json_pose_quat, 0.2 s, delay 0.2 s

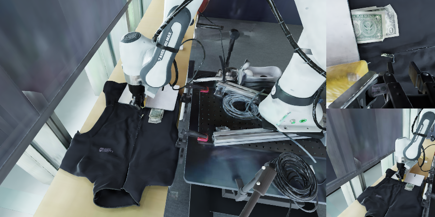R 560 18 112, -1 2 -100, 13 99 2, 30. Camera 338 563 787, 13 -63 -76, -98 -21 0
{"arm": {"position": [0.560, 0.018, 0.112], "rotation": [0.005, -0.067, -0.998, -0.011], "gripper": 0.030}}

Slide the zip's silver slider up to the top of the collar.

{"arm": {"position": [0.568, 0.016, 0.103], "rotation": [0.000, -0.069, -0.998, -0.002]}}
